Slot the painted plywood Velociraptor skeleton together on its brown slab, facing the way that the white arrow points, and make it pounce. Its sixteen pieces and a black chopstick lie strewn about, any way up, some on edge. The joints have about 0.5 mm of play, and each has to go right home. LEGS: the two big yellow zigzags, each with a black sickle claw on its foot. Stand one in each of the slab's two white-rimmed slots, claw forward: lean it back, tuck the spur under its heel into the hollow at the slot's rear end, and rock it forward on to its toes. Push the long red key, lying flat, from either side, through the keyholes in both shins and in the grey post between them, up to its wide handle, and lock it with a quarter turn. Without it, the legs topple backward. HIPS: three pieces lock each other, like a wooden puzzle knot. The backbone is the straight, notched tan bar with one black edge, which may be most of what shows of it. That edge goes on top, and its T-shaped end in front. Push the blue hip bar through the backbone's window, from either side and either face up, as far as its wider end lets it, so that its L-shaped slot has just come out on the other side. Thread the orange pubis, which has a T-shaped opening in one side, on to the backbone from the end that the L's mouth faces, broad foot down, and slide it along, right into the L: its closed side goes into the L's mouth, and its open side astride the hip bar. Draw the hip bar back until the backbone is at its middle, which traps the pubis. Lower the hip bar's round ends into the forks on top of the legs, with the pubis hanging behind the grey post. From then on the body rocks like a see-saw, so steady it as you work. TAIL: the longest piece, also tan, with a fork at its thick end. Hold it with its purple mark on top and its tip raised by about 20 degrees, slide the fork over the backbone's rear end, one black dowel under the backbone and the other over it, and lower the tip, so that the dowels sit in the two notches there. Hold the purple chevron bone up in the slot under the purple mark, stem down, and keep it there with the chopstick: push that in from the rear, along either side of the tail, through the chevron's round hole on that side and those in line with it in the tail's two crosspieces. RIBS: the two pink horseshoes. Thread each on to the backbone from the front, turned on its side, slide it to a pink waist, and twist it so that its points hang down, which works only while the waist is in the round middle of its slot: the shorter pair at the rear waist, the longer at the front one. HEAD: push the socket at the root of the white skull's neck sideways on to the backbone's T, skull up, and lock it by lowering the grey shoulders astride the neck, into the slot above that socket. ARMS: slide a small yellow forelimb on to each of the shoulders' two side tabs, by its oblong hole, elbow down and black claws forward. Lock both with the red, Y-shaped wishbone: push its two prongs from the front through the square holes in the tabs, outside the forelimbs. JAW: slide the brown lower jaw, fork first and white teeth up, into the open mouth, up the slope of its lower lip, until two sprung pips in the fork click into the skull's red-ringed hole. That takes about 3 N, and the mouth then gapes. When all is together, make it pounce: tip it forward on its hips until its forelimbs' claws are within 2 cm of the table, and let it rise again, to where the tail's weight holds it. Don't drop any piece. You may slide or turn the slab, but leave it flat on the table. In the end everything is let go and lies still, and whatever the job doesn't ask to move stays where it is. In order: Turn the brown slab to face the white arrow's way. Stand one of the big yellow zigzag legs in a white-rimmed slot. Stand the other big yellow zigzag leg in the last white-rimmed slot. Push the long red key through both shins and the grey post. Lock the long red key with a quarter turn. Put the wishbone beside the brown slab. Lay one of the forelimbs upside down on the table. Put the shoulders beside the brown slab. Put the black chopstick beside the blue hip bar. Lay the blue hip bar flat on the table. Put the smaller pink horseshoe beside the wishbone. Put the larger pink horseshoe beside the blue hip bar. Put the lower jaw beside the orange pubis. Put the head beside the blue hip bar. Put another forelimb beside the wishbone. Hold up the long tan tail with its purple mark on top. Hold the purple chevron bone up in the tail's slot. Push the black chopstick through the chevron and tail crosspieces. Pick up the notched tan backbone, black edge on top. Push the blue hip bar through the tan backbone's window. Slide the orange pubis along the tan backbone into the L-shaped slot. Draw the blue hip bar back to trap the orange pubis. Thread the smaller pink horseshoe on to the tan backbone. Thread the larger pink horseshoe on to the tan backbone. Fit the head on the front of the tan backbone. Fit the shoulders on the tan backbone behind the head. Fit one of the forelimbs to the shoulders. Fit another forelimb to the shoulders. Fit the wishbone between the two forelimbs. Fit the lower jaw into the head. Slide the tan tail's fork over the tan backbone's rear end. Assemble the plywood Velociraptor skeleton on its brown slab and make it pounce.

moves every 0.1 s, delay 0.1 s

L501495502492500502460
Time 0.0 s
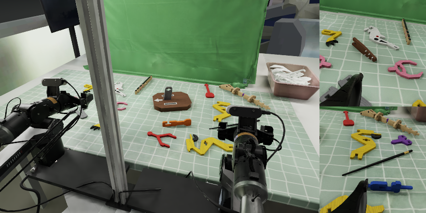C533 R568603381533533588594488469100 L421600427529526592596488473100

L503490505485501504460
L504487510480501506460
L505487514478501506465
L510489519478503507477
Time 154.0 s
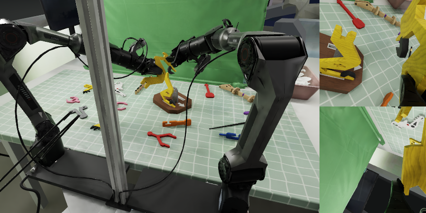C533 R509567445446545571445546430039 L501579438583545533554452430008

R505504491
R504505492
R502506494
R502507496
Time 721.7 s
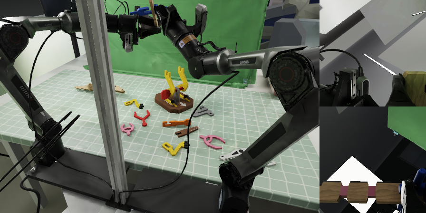C533 R498522422450451571514577563017 L500537433600508505501440580024

R506503495
R508507491
R510508489
R509504490
R509501490
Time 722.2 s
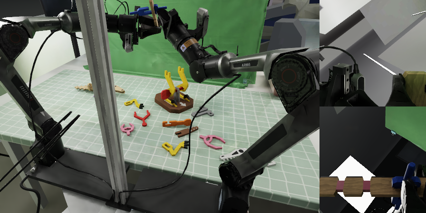C533 R500525421450452572514578562017 L500537433600508505501440580024

R508501490501500500500
R508502489
R507502489
R507503489
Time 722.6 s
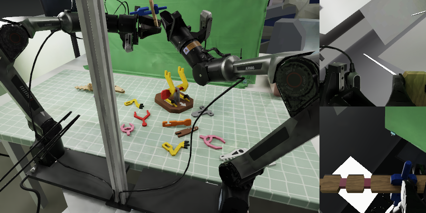C533 R502526419450452572514578561017 L500537433600508505501440580024

R506502490
R505500492
R503499494
R502498495
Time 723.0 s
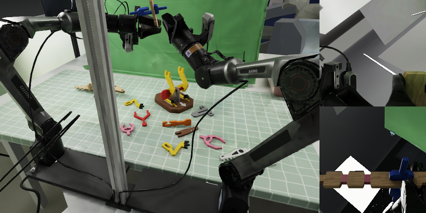C533 R503527417450452572514578561017 L500537433600508505501439580024

R502498495
R502498496
R502498497
R501499498
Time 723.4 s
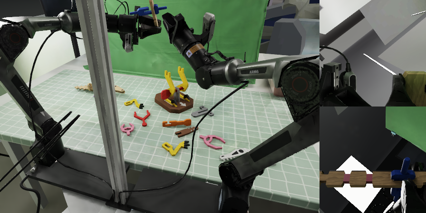C533 R503527417450451572514577562017 L500537433600508505501440580024

hold
hold
hold
hold
R501508487501499497515 L511495500499504499490
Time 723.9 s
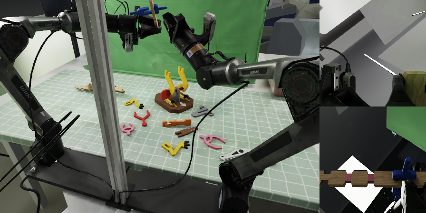C533 R503527416450451572514577562017 L500537433600508505501439580024

R502516474501498495515 L523489500498509499490
R502516474501498494508 L524489500498509499490
R498520473502498491500 L525492498497510500490
R494524472502498487500 L526493497496511500490
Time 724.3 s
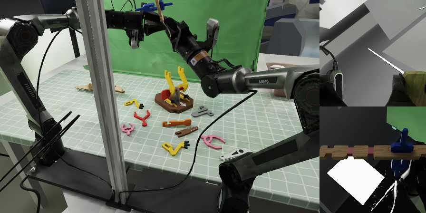C533 R504531409447453570516576563032 L506534434600507498505440580024

R493525474502498486500 L524494496497511500490
R496526491501503483500 L525497490496512500490
R499526507500509481500 L527500484496514500490
R503527520498513479500 L526502475496515500490
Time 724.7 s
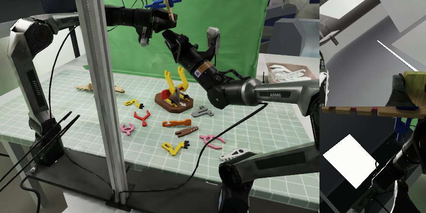C533 R503538402440459569527571566032 L515533432599506486515442580024

R507527526498516478500 L523505469496515500490
R510526530497516479500 L514503477497510500490
R511523533497516479500 L507501488498506500490
R511523534496515479500 L502498497
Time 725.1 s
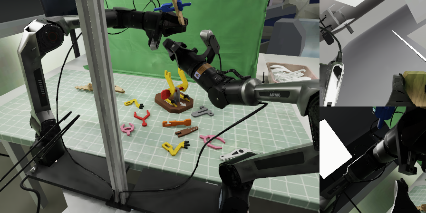C533 R506545408443472577551561560032 L521535424596506472526444578024

R511525533495515478500 L501498499
R512526532495514478500
R513527532494513478500
R514528530493512477500
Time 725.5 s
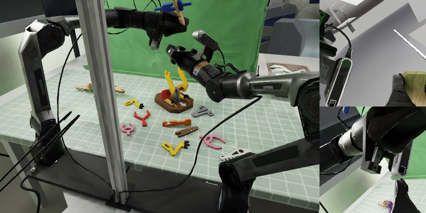C533 R510552417451487586573548549032 L522534424596506471527444578024

R514529529493511477500
R514530527492509476500
R513530525492508477500
R513531523491507477500
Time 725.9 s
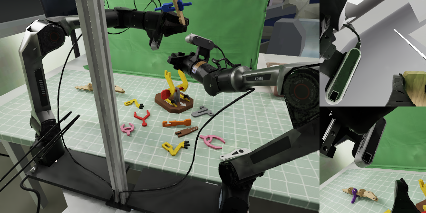C533 R515561426460505592588531537032 L522534424595506471527444579024

R512532522490506476500
R512533520489504476500
R510534518488502477500
R509534515487500477500
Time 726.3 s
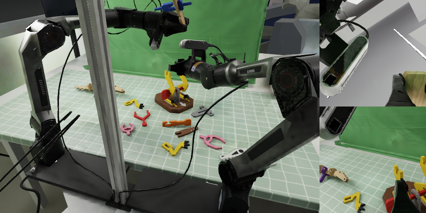C533 R519571432469523592595510530032 L522534424595506471527445579024

R508534514487498477500
R509534512487497478500
R509535510486496478500
R509535508486495478500
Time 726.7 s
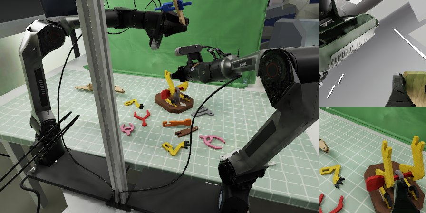C533 R522581435475541588594490531032 L522534424595506471527445579024

R509534507486494478500
R510534505485493479500
R510533503485492479500
R509533501484491481500
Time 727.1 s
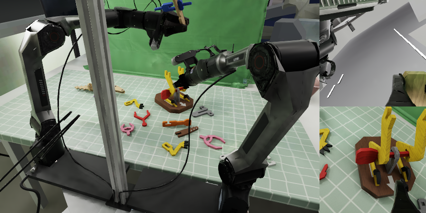C533 R526591437481559579588473540032 L522534424595506471527445579024

R508533499484490482500
R506532497484488484500
R504531495483487485500
R501529494483485487500
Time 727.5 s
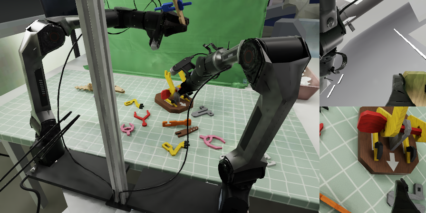C533 R529600437486573567575464555032 L522534424595506471527445579024

R500528492483484489500
R498527491483483491500
R496526489483482492500
R494525488483481494500
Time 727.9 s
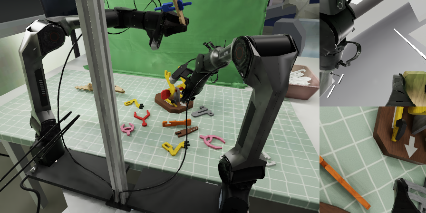C533 R529608434486585551559466573032 L522534424595506471527445579024

R493523487484480495500
R492521486484479498500
R490519486485478499500
R489517485485478501500
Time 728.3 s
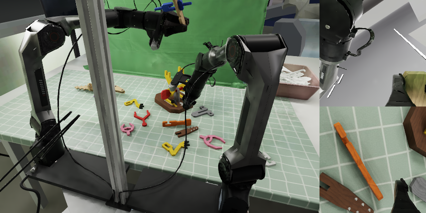C533 R528615431483593533539475589032 L522534424595506471527445579024

R487515485486478502500
R490510489490485503500
R490508490491486504500
R490507490491487504500
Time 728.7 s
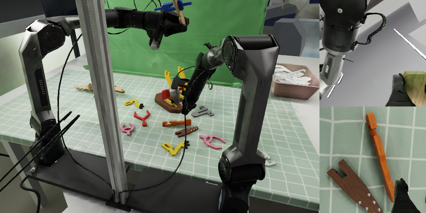C533 R525619428477595519519486597032 L522534424595506471527445579024

R490507490491486504500
R491506491493490504500
R491505492493490505500
R490504492493489505500
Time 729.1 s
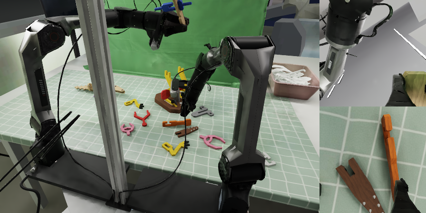C533 R523621426473596510507492599032 L522534424595506471527445579024

R490503490493488506500
R490503490493489506500
R492502493494493505500
R494502495496496503500
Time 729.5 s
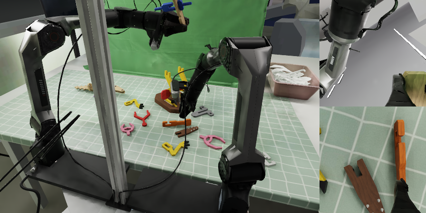C533 R521622424468595503496496600032 L522534424595506471527445579024

R495501496497498502500
R496501497497499502500
R496501497497499502500
R496501497497499502500
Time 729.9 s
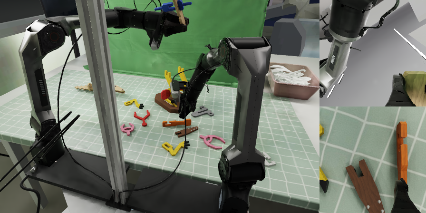C533 R521622424467595501495497600032 L522534424595506471527445579024

R496501497497499502500
R498501498
hold
hold
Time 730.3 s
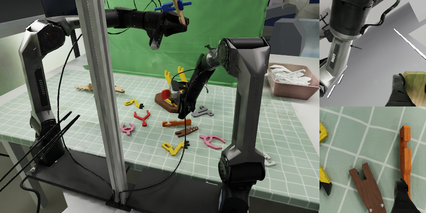C533 R520622423466594499494499600032 L522534424595506471527445579024

hold
hold
R496510500
R493518499
R493518500
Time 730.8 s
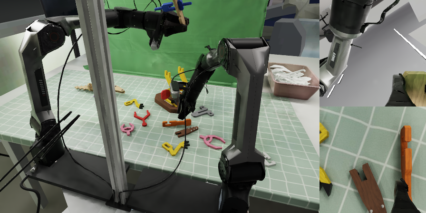C533 R520623423465594498494500600032 L522534424595506471527445579024

R494518500
R494517499
R494517498
R494516499
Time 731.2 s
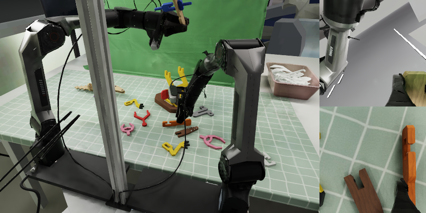C533 R518628423465594498494500600032 L522534424595506471527445579024

R496512499
R497511499
R497511498
R497511498
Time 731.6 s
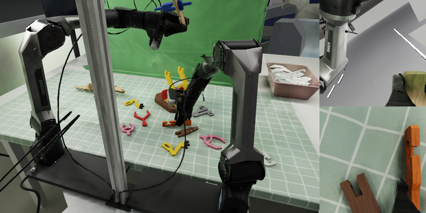C533 R518631423465594498494500600032 L522534424595506471527445579024

R496512498
R497509498
R498506498
R499503498
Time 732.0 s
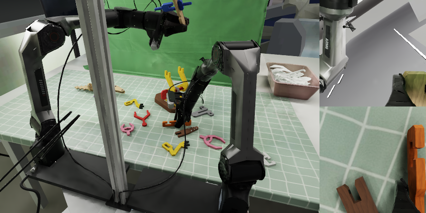C533 R517634423465594498494500600032 L522534424595506471527445579024

R499503497
R499503497
R499503498
R498502499
hold
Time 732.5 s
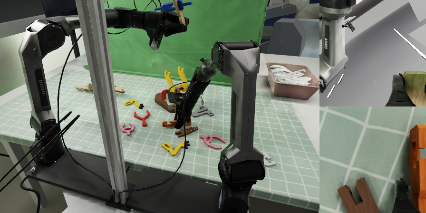C533 R517634423465594498494500600032 L522534424595506471527445579024

hold
hold
hold
R500501498499500500469
R500501499499501500469
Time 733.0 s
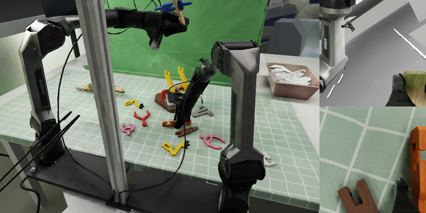C533 R516634423465594498494500600025 L522534424595506471527445579024

R501500499499501500483
R501500500500501500494
R501500500500500500494
R501500501500500500494
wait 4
R500487500 L490492505502497497490
R499473500 L481484509505493495490
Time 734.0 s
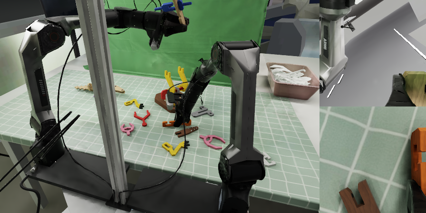C533 R516634423465594498494500600008 L522534424595505471527445579024

R502463506503507498494 L473477511507491493490
R505456513506513497494 L468473514508489492490
R507455518509518496494 L468474513509488493490
R508455520510520496494 L468477513509488493490
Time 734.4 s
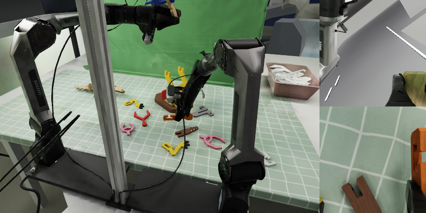C533 R518626424467595503503498600008 L514527426597500478518439577024

R508454521511522497494 L468479511509488494490
R509453521512523498494 L468480511508488494490
R509451521514523500494 L478486508506491496490
R509450520514523501494 L488492506504494497490
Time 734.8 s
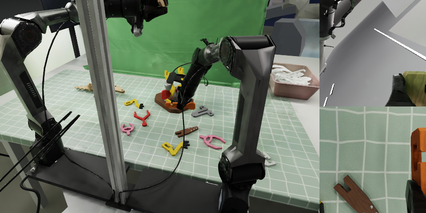C533 R520614429474595518527489596008 L505520429599495488505431572024

R508448519515522503494 L495498504502496499490
R508446518515522504494 L497501505501497500490
R508445516516522506494 L497500504
R508444514516521507494 L497500504
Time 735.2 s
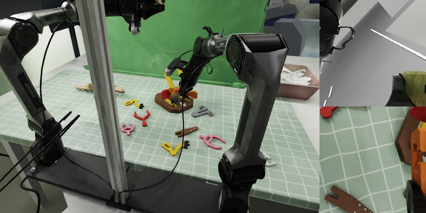C533 R523601434478591536550479584008 L503519429599494490503430571024

R507443512516520508494 L498500503
R506441511516520509494 L498500502
R504455509513514507494
R503454507513513508494
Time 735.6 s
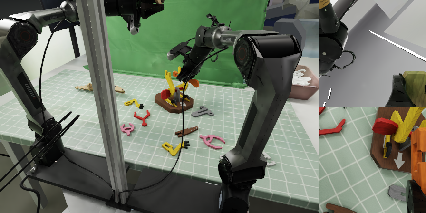C533 R525587437482584552569474567008 L502519430599494492501430571024

R502451506514512510494
R501456505512510508494
R500451505513510510494
R499448504513510512494
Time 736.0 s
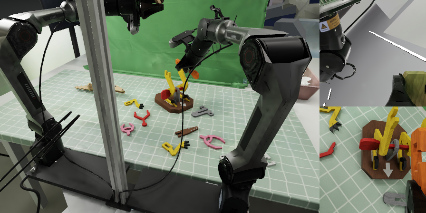C533 R525577438482577561579475555008 L502519430599494492501430571024

R499452503512509511494
R497449502513508512494
R496446500513508514494
R496450500512506513494
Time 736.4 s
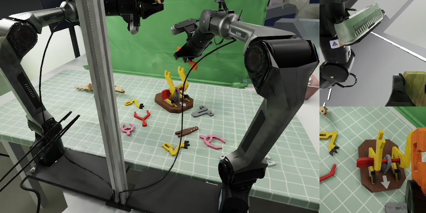C533 R525566439480569569587480545008 L502519430599494492501430571024

R495447498512506514494
R493445497513505516494
R493448496512504515494
R492446495512503517494
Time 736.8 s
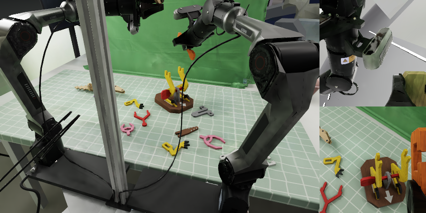C533 R523554438476559577592489538008 L502519430599494492501430571024

R490444493511502517494
R491446492511502516494
R490444490511501517494
R490443489511500518494
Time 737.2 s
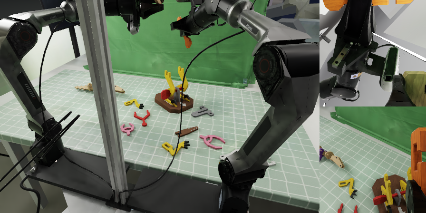C533 R520542437469549582594501534008 L502519430599494492501429571024

R490444488511499517494
R490443486511498517494
R490442484511498517494
R491443484511498517494
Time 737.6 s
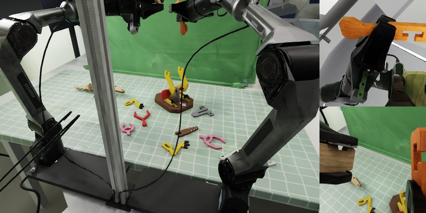C533 R516529435461537584592515536008 L502519430599494492501429571024

R491442481511497517494
R492441479511496517494
R492442478510496516494
R493442476510496516494
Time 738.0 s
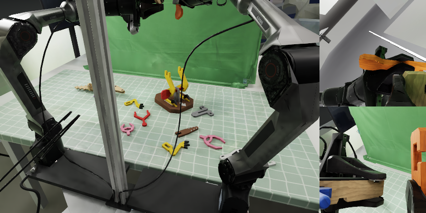C533 R512516431453523585587528540008 L502519430599494492501429571024

R494443474510496516494
R494443472510495517494
R497456478509497512494
R498457476509496512494
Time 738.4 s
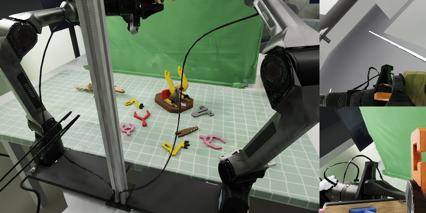C533 R509502426447510584580539546008 L502519430599494492501429571024

R498455473509495512494
R497448468510494515494
R499457473509496511494
R500457471508496511494
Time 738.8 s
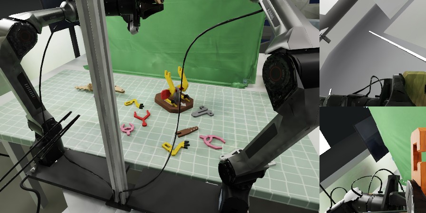C533 R506492421442499581572546552008 L502519430599494492501429571024

R499457469508494512494
R498452464508493514494
R499461469507494511494
R499462467507494511494
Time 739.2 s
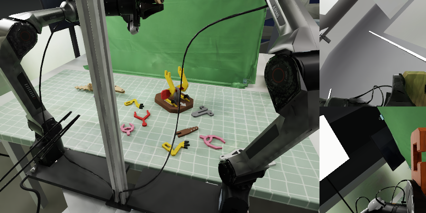C533 R504482414437488577562552559008 L502519430599494492501429571024

R498461464507492511494
R496457459507490513494
R489461455504487512494
R481469454501484511494
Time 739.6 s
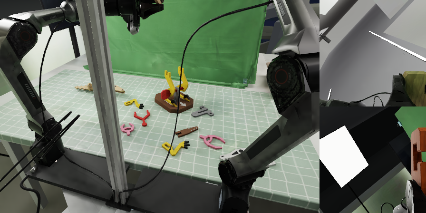C533 R502473406432478570551556566008 L502519430599494492501429571024

R486478464500487508494
R482495477497490501494
R477508486495491496494
R471517490493491494494
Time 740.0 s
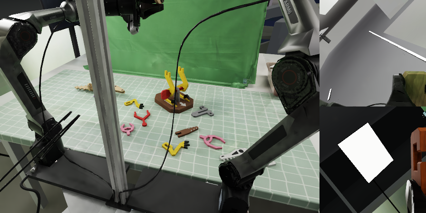C533 R494468396424475560535562570008 L502519430599494492501429571024

R480514495495494495494
R484512496496496495494
R486511495497496495494
R486510494497496495494
